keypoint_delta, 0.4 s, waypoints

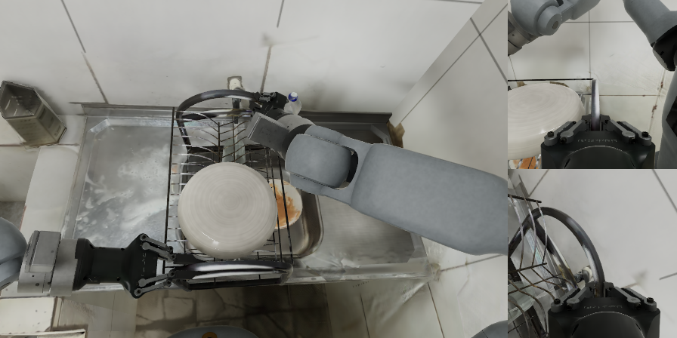R 65 537 465, -26 49 83, 38 -74 56, 13. L -15 537 95, 93 37 6, 6 1 -100, 13. Camera 864, 11 88 47, 99 -12 0

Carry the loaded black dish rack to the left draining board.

R353537529477473505467493490 L337526529500498514501499487
